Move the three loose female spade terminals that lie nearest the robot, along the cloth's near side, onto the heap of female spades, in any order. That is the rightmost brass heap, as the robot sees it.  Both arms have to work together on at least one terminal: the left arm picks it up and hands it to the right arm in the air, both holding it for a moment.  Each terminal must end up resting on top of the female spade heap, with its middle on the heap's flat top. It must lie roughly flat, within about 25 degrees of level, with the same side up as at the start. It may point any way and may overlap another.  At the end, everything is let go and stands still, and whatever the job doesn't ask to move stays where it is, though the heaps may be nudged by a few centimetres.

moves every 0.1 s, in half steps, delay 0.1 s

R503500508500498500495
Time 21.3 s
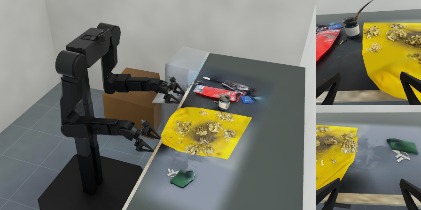C534 R499785584588537470468501405100e382783614 L538783690588534468465502406099e429782742

R502502512501496504495 L501496502
R508502527502486506492 L501496502
R512500538503480508492
R518498542502472510492
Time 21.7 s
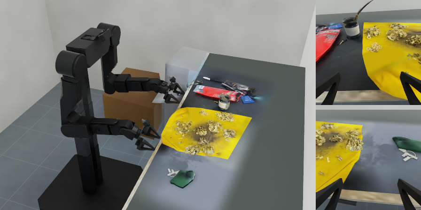C534 R500787590589541479476501403087e383783612 L538783690588534468465502406099e429782742

R526490548501468508492
R528488547497466510492
R528492552498464511492
R528498552496466512492
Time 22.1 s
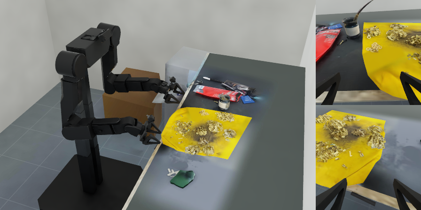C534 R505785602588548502502501400075e387781604 L538783690588534468465502406099e429782742

R529500549496466512492
R528500554498464511492
R527500550496466512492
R527502550494466513492
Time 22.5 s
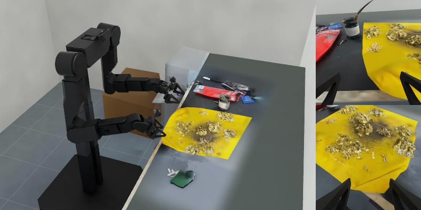C534 R510785614580555523528501404061e397779597 L538783690588534468465502406099e429782742

R528504554494466513492
R529504551492466514492
R527504550492466512492
R528506552492466512492
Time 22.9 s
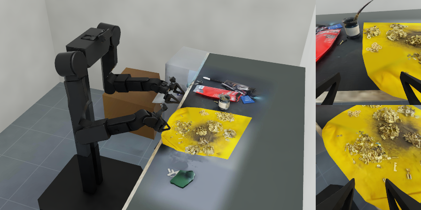C534 R515785627566563540552500415047e409776592 L538783690588534468465502406099e429782742

R527510550492466512492
R520508531496480508492
R519508529498486505492
R513512540498484507492
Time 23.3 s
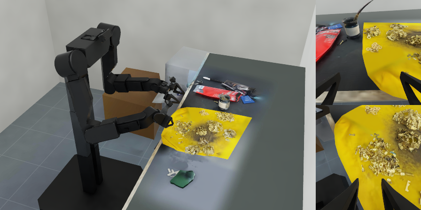C534 R518787633555569547566499425034e420772589 L538783690588534468465502406099e429782742

R518508544498482505492
R516496532501490502492
R511506519501496502492
R507514519503498501493
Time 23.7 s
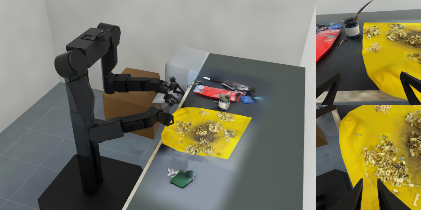C534 R520789638549571550572499431020e425770589 L538783690588534468465502406099e429782742

R507516519
R507508519
R504508518
R504510516
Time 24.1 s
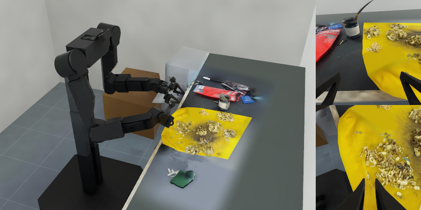C534 R521792638549571550572499431017e425770590 L538783690588534468465502406099e429782742

R503508514
R500508513
R501508515
R501506515
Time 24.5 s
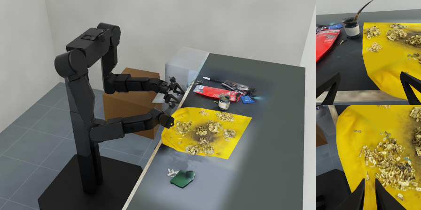C534 R521794638549571550572499431017e425770590 L538783690588534468465502406099e429782742

R499504513
R499500515
R499500515
R501498515
R501498515
R499500515
R499500515
R499500515
R501498515
R501498515
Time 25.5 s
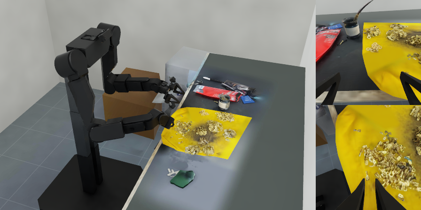C534 R521794639549571550572499431017e425770590 L538783690588534468465502406099e429782742

R500500511
R498502507
R498502507
R500500506
R500500506
R500500506
R500500506
R500500506
R500500506
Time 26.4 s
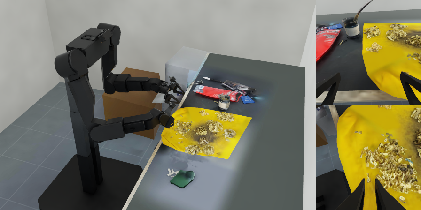C534 R521794640549571551573500431017e426770590 L538783690588534468465502406099e429782742

hold
hold
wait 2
R498506501
R499512503
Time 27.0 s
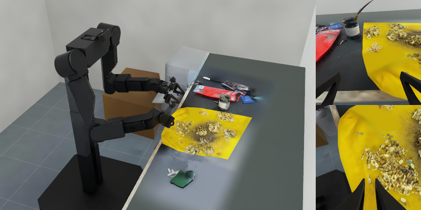C534 R521794640549571551573499431017e426771591 L538783690588534468465502406099e429782742

R498514505
R498514505
R496512506
R495512504
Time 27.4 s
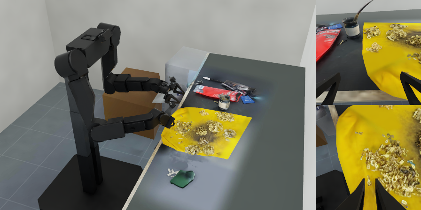C534 R522795641549571551573499431017e426771591 L538783690588534468465502406099e429782742

R494512502
R494512502
R494514502
R494514502
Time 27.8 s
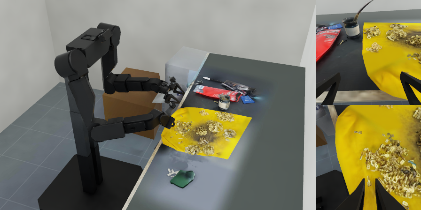C534 R522796641550570551572498431017e426771591 L538783690588534468465502406099e429782742

R492514503
R492514503
R492514503
R492516503
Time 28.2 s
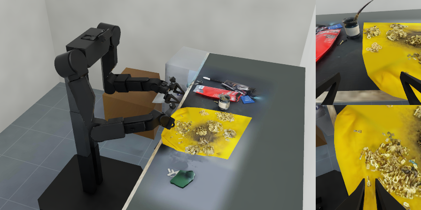C534 R522797641550570551572499431017e426771591 L538783690588534468465502406099e429782742

R492512503
R492510503
R492508503
R494508502
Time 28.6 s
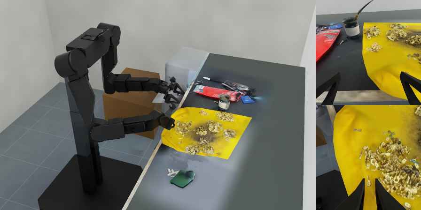C534 R522798641549571551572499431017e426771591 L538783690588534468465502406099e429782742

R494508502
R494508502
R494506502
R494506502
R494506502
R494506502
R494506502
R494506502
R494504502
R496506501
R496504501
R496504501
R496504501
R496504501
R496504501
R496504501
R496504501
hold
R498502501
R500502500498498501495
R500500500498498501495
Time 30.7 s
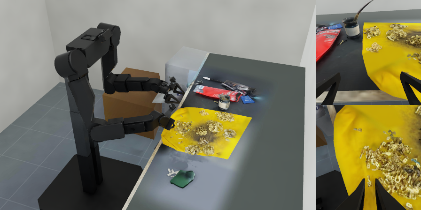C534 R522798641549570551573499431014e425771591 L538783690588534468465502406099e429782742

R502500499500500500494
R501500497500500500495
R503500497498500501495
R504500494498502501495
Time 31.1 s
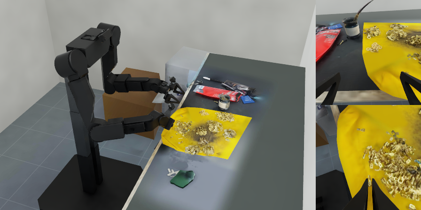C534 R521798642549570552574499432006e425771591 L538783690588534468465502406099e429782742

R505500496498502501495
R505500496498500501495
R505496496498500501506
R504490494
R504486494
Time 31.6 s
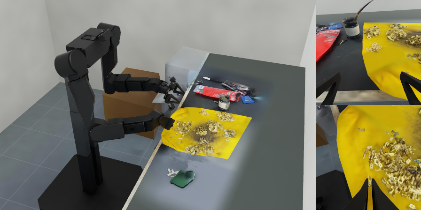C534 R521798642549570552573500432006e425771591 L538783690588534468465502406099e429782742

R506482493
R509482495
R511484494
R511484494
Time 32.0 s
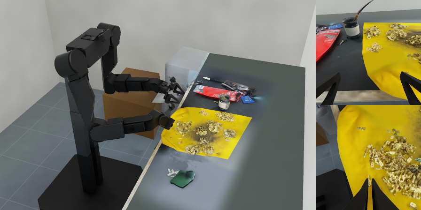C534 R520798642547571551573500432006e425771592 L538783690588534468465502406099e429782742

R511484494
R511484494
R511484494
R509484495
R509486495
R507490495
R506492493
R504494494
R504494494
R506492493
R506492493
R507492495
R506492493
R506492493
R504494494
R504494494
R506492493
R506486493
R506482493
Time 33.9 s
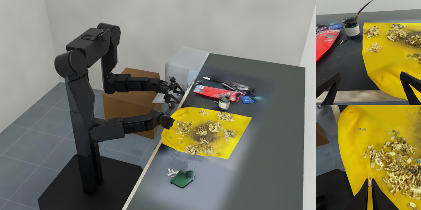C534 R520797642547572552573500432006e425771592 L538783690588534468465502406099e429782742

R507470491
R510460486501502497500
R523456464500506496500
R534458443498510494500
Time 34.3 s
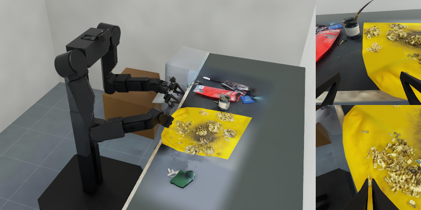C534 R520793642546571553574502432006e426770591 L538783690588534468465502406099e429782742

R543464425496512495500
R541476408497512497500
R530490419496512500500
R532494418496512501500
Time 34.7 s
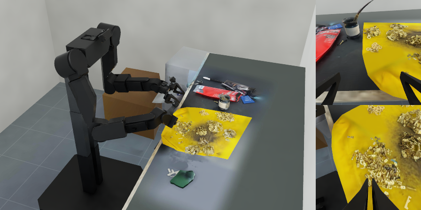C534 R526789631551571549569501428006e429767587 L538783690588534468465502406099e429782742

R535490421497510499500
R541486408496514500500
R538486401496514500500
R537490403497514499500
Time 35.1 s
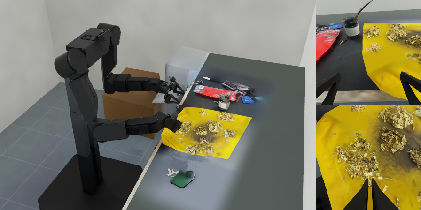C534 R531788620553571547566501425006e431763583 L538783690588534468465502406099e429782742

R537490403498514501500
R536490401496514501500
R538490405496514500500
R531490416496512500500
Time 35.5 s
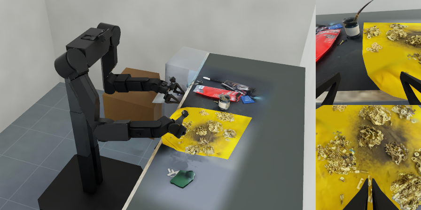C534 R538787607556570544561501421006e435758578 L538783690588534468465502406099e429782742

R523494423496510501500
R519494431498510501500
R519494436497510499500
R514492446496506500500
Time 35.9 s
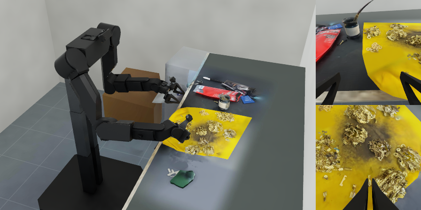C534 R541787599558570542558501418006e438754576 L538783690588534468465502406099e429782742

R512494451496504501500
R513494455497506499500
R511496453496506500500
R504498460
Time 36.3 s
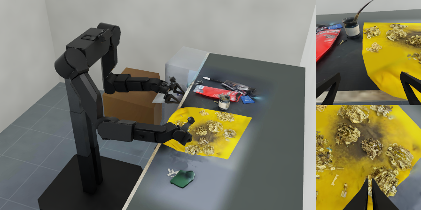C534 R543788596558570541557502418006e439752575 L538783690588534468465502406099e429782742

R506500464
R505502468
R502502471
R503500473
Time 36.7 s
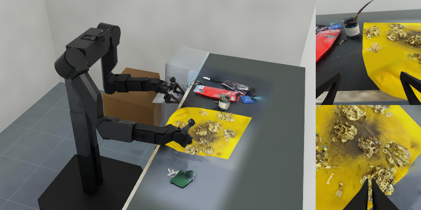C534 R543790594558571541556502417006e440752574 L538783690588534468465502406099e429782742

R504494475
R504492475
R504490475
R504490475
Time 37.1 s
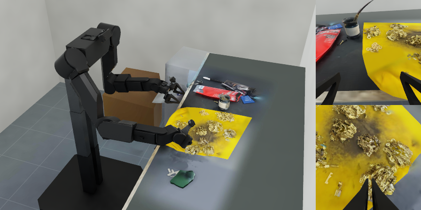C534 R543790594558571541556502417006e440751574 L538783690588534468465502406099e429782742

R504490475
R504490475
R504490475
R503492480
R501496487
hold
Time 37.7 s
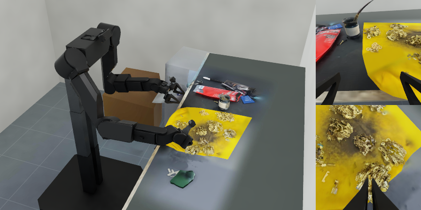C534 R544789591558571539556500417006e440750573 L538783690588534468465502406099e429782742

hold
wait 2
R499502498
R501506497
R501512497
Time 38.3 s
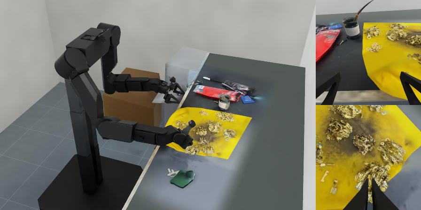C534 R544790591559571539556500417006e440750573 L538783690588534468465502406099e429782742

R499516498
R499514498
R500512500
R501512502
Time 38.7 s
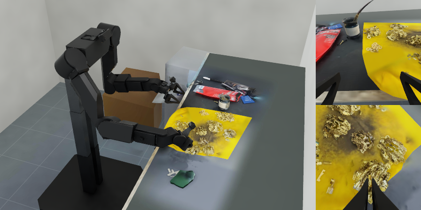C534 R544792590559571539555500417006e440750573 L538783690588534468465502406099e429782742

R501510502
R501508504
R501504504
R502502506
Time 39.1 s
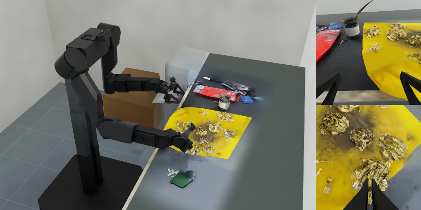C534 R544794590559571539555500417006e441750573 L538783690588534468465502406099e429782742

R500502506
R500500506
R500500506
R502500506
R502500506
R500500506
R500502506
R500500506
R500500506
R500500506
R500500506
R504500505
R506500504
R506500504
R505500507
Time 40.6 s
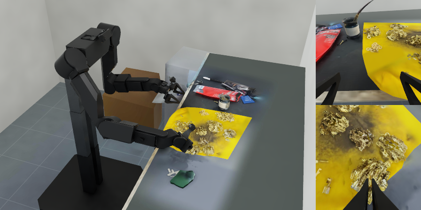C534 R544793589559571539555500417005e441749573 L538783690588534468465502406099e429782742

R503502508
R503502508
R503502508
R503502508
R503500508
R503502508
R503500508
R503500508
R503500508
R503500508
R503500508
R503500508
R503500509
R503500509
R504500511
R503500509
R502500510
R502500510
R502500510
R502500512
R502500510
R502500510
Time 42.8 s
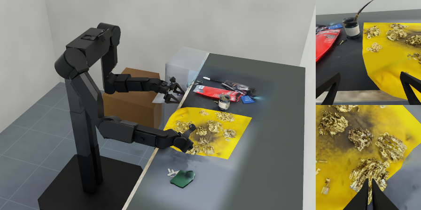C534 R544794590559571539555500417005e441749573 L538783690588534468465502406099e429782742

R501500508
R500500506
R500500506
R500500506
R500500504
R500500504
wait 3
R501500502502500499514
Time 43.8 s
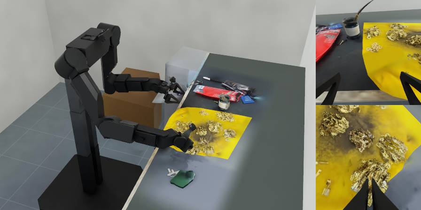C534 R544794590558571539556500417005e441749573 L538783690588534468465502406099e429782742

R501502502500500500512
R500502500500500500507
hold
R497504497
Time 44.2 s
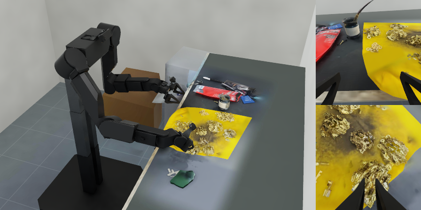C534 R545793591558571539556500417017e442749573 L538783690588534468465502406099e429782742

R499502496
R499496496
R499488496
R496472508
R494460519
R489462545500504496500
R476486568
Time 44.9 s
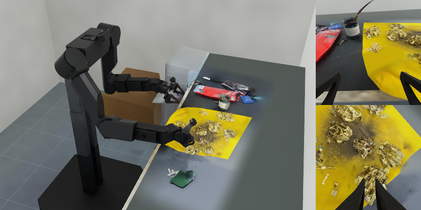C534 R545785593560572536553498416017e440752575 L538783690588534468465502406099e429782742

R474502569504500499500
R480498563504502499500
R480490556501506497500
R476492573503504497500
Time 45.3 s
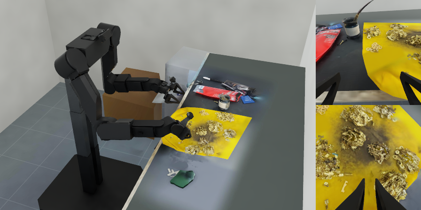C534 R542785606561571535551499414017e436759581 L538783690588534468465502406099e429782742

R480502554
R482502549502502499500
R479502548498506501500
R471504579502504499500
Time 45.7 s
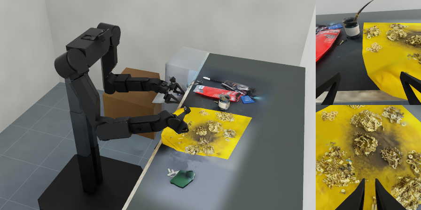C534 R539784616562571533548499412017e434765587 L538783690588534468465502406099e429782742

R478506561
R478504555
R478504551498506501500
R472508574
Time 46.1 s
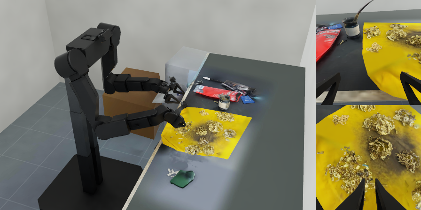C534 R536784626564571531545498411017e431770595 L538783690588534468465502406099e429782742

R475510567
R478508555500502500500
R479508548498508501500
R471510577503502501500
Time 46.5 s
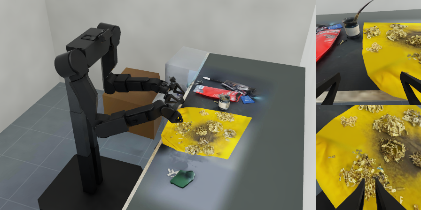C534 R533785638565570529542498409017e429774603 L538783690588534468465502406099e429782742

R472516574
R478516551503502501500e487510517
R482518532e489506504
R483518528
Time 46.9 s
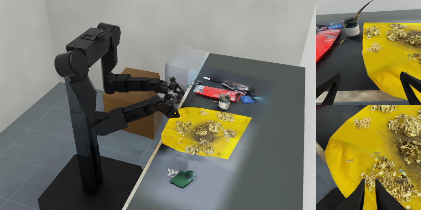C534 R529786650565570530542500409017e428776609 L538783690588534468465502406099e429782742

R486524514
R489526510
R491528510
R490528508e495500487
